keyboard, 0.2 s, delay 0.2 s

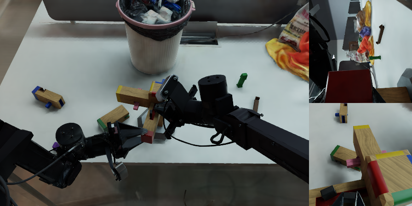R 24 547 375, -75 50 43, 49 0 87, 12. L -23 583 309, 97 0 25, 0 100 0, 44. Camera 716, 2 81 58, 100 -2 0

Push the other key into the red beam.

R> f1 x12 L> x14
